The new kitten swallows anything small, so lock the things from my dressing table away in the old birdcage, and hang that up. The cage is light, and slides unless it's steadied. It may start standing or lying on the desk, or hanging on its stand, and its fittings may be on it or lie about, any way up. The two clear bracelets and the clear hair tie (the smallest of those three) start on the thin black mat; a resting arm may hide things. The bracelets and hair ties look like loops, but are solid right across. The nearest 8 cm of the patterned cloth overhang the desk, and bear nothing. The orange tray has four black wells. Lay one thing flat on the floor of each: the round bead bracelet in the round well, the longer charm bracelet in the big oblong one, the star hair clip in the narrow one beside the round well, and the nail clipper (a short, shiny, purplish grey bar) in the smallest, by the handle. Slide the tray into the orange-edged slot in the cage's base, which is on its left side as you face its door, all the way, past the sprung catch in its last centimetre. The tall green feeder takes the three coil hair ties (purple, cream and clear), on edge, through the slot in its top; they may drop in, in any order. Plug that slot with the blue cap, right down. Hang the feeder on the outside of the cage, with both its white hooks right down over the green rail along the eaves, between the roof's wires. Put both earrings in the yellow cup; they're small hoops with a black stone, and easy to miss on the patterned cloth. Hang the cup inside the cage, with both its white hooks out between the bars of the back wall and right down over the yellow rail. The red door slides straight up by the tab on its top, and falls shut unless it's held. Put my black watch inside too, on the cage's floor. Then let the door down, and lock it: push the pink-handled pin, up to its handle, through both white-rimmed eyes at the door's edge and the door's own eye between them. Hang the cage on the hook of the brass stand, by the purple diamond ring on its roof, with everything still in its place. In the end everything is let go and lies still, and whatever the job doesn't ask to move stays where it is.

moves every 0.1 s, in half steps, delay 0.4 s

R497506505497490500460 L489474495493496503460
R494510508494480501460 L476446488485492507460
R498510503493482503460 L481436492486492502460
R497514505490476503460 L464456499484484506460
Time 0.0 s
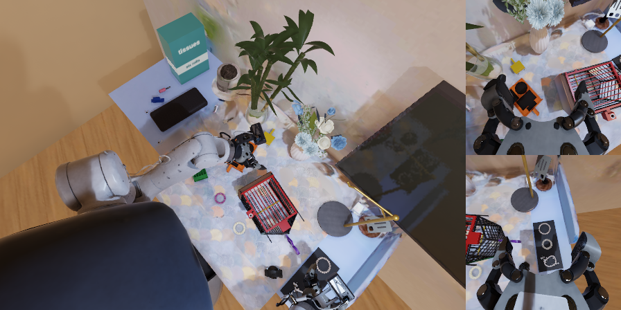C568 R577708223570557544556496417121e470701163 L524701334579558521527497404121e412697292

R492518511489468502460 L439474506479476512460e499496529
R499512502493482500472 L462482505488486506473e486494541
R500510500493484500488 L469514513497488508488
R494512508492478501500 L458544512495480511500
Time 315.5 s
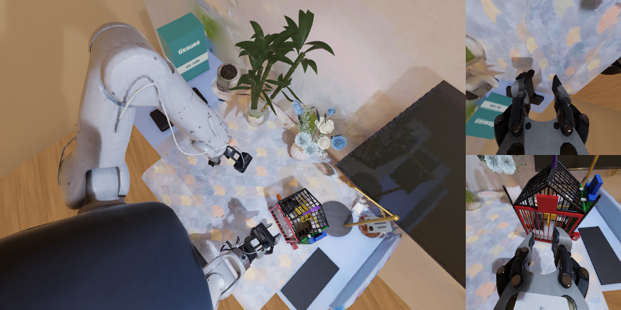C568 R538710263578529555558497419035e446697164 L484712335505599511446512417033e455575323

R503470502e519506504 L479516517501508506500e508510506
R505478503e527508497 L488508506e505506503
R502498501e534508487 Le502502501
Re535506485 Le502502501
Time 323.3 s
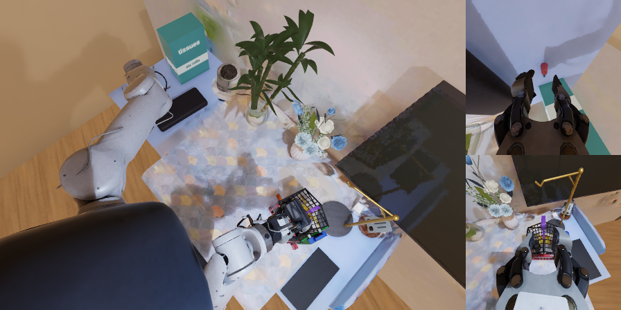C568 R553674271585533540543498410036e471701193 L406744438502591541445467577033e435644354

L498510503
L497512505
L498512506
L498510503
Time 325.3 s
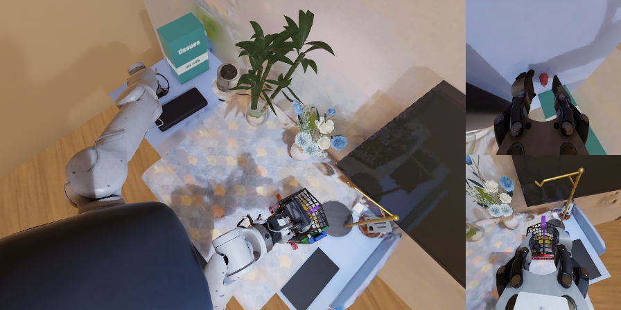C568 R553674271585533540543498410036e471701193 L406751441501591541445467577033e426652353

L500500500500500500493
L500500500500500500493
hold
hold
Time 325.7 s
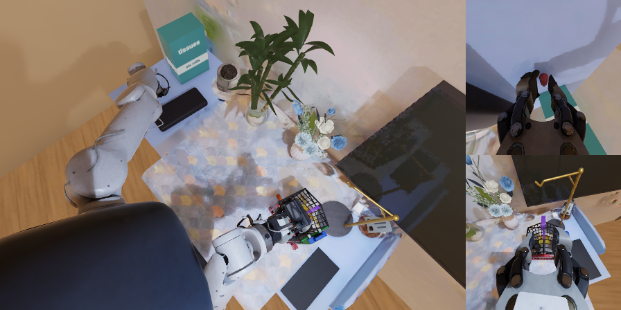C568 R553674271585533540543498410036e471701193 L406751441501591541445467577016e427651353

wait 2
R516506509 L500474486
R533512516 L502446472
R531510512 L502452480
R526508511 L518466471496500495490
R529510515 L533470452492500494490
R531512515 L540468447490500493490
R520506507e527498500 L544470448491500491490
R508500503e523500494 L540474447490500493490
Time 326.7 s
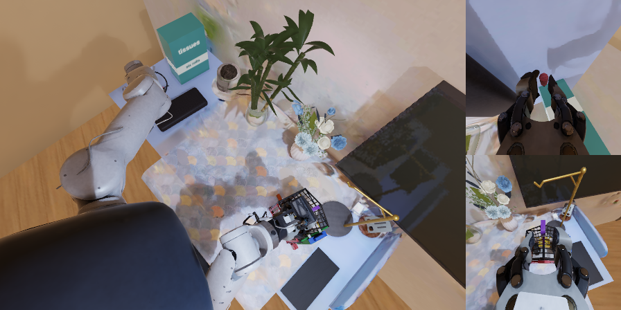C568 R558676273585533540543498410036e474700194 L407744437502591540445467577016e436643354

L545478446489500492490
L530484465493500495490
R497502500500500500465 L530484465493500495490e513458495
R497502500500500500465 L536480452492500494490e515448493
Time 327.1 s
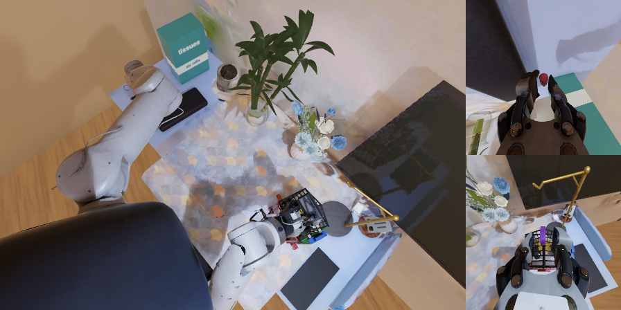C568 R563678275586533540543498410036e477700195 L416738425508594533443477579016e447634353

R500502500500500500478 L550478447491500489490
R500500500500500500490e513500495 L534486465493500493490
R500500500500500500490e513500495 L528486463493500495490
R500500500500500500490 L537484450492500494490e510454490
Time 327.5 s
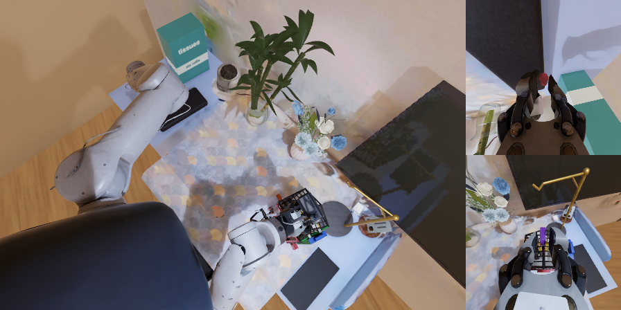C568 R563678275586533540543498410016e478700195 L421735417511595528443482580016e452628351

L546480444489500492490e508444489
L535486464493500493490
L534490462493500493490
L538490449490500493490
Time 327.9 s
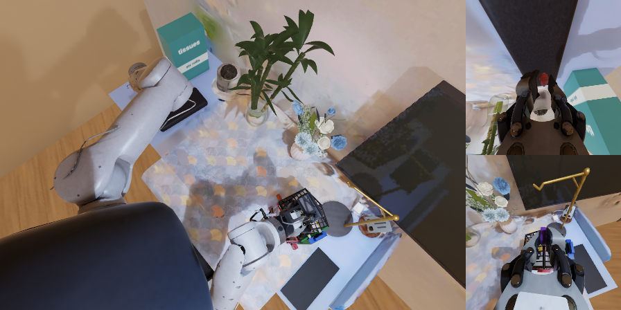C568 R563678275586533540543498410011e479700194 L429731407515596522443490581016e455620349

L547486440490500490490e501454488
L533490460493500493490e489460495
L533492460491500491490
L538492449490500493490
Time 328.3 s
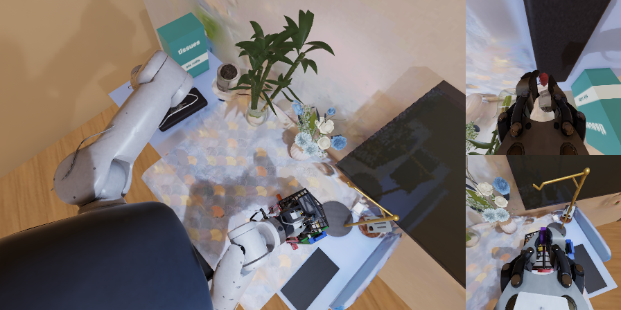C568 R563678275586533540543498410011e479700194 L436728400520596518442497581016e457613347

L546492437489500492490
L531494459493502493490e491472496
L530496457493502493490e484472499
L538496446490498490490
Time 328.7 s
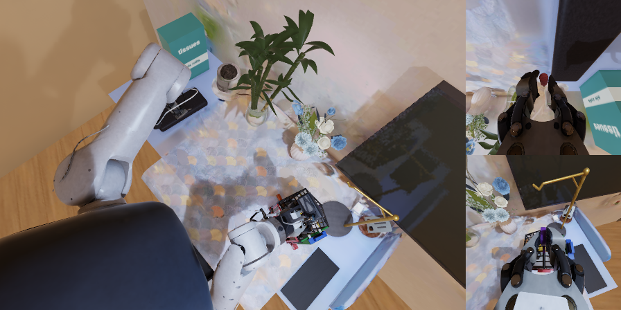C568 R563678275586533540543498410011e480700194 L443726391525596512442505581016e457606345

L548496436487500491490
L531496459492500494490
L530498457492502494490e490482498
L536498445490500493490e487478498
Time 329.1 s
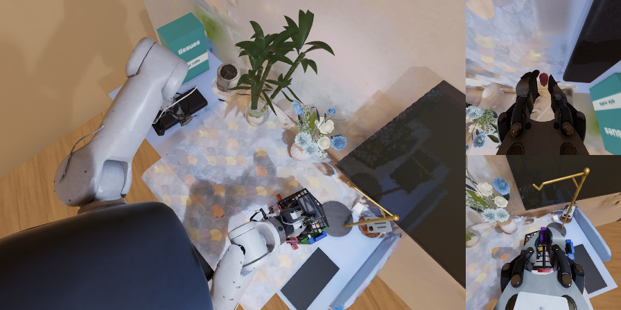C568 R563678275586533540543498410011e480700194 L449725381530595506443512581016e456601343

L546498434488500489490
L530498457493500493490
L529498459492502494490
L537498448490500493490
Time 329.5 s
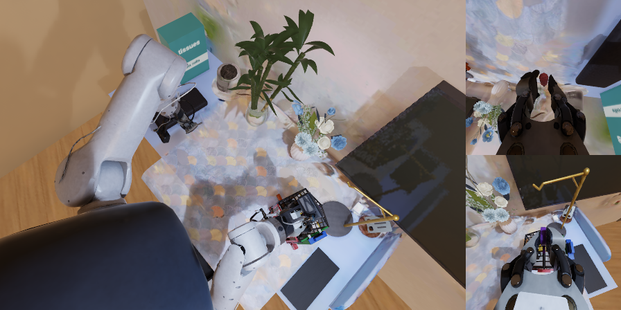C568 R563678275586533540543498410011e480700194 L457724370534594499444521580016e456597341

L546498434489500492490
L531498456492502494490e489490502
L530498457493502493490e485492504
L537496448490500490490
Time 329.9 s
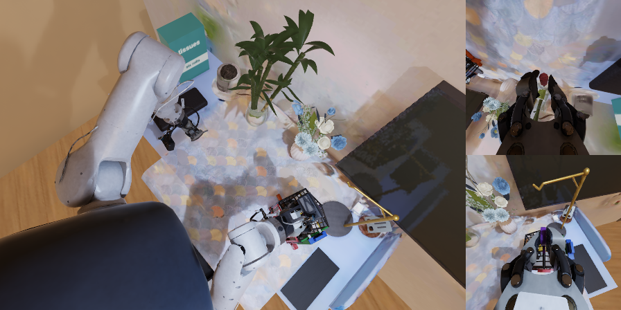C568 R563678275586533540543498410011e480700194 L464724360539592493445529578016e455595341

L543498435487500491490
L530498457492500494490
L529498455492500494490
L537498448491500491490
